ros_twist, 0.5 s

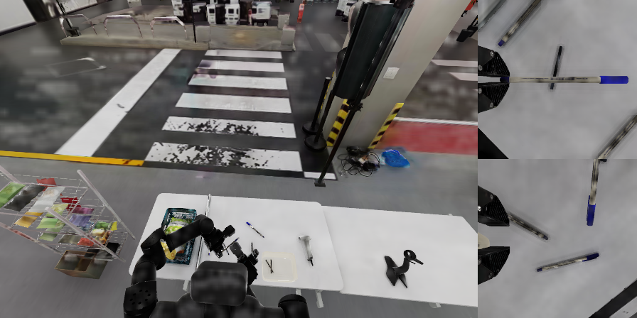R 380 -128 106, 56 -18 -81, 49 -72 50, 26. L 374 79 95, 2 -4 -100, -73 -69 2, 6. Camera -56 -59 1377, 70 3 -72, 5 -100 1

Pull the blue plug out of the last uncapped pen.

right_twist: {linear: {x: 0.032, y: 0.001, z: -0.029}, angular: {x: 0.45, y: 0.10, z: -0.48}}
right_gripper: {position: 0.026}
left_twist: {linear: {x: -0.005, y: 0.036, z: -0.019}, angular: {x: 0.02, y: -0.02, z: 0.66}}
left_gripper: {position: 0.000}
